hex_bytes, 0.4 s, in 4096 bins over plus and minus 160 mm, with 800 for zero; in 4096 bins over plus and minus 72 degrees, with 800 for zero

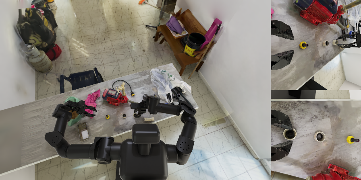R -9 1301 454, -41 91 -5, -14 -1 99, 34. L -369 1235 443, 71 71 -3, -3 0 -100, 32. Camera 1337, -1 88 48, 100 1 0

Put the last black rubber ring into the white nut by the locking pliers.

78678B60880082880590B800800800800800800A8B
